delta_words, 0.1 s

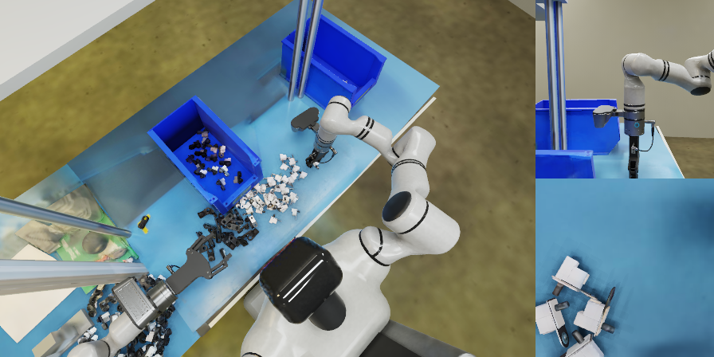R 174 892 371, 0 100 0, 81 0 58, 32. L -124 665 46, 72 14 67, 68 0 -73, 62. Camera 907, 0 95 32, 100 0 0

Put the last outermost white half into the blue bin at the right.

R right 2 up 14 away 2 tipaway 0 close 32 L right 0 tipaway 0 open 1
